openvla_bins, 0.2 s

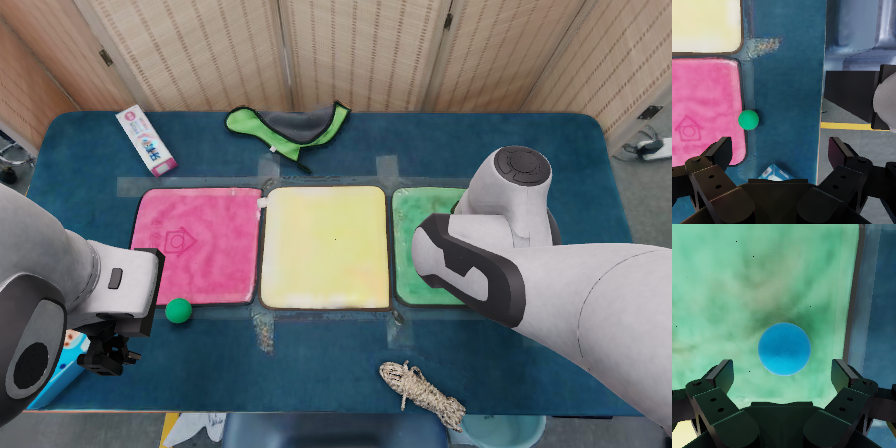R 238 56 817, 2 40 92, 2 92 -40, 85. L -270 135 568, 1 44 90, -1 90 -44, 85. Camera 863, -1 -40 -92

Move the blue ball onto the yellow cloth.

129 135 144 128 128 128 255 128 128 128 128 128 128 255
